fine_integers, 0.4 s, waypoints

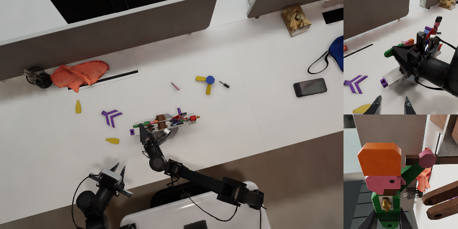R 438 118 207, 97 22 -11, -11 2 -99, 24. L 295 222 312, 69 -58 -44, -64 -77 1, 24. Camera 277 27 1353, 16 -4 -99, -26 -97 0
43766,11753,20709,-13621,11354,-9670,2377,29469,22207,31172,22504,-8113,14048,2427

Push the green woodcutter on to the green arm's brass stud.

43790,11824,20463,-14918,10802,-10668,0,29500,22229,31159,22527,-8079,14045,2498
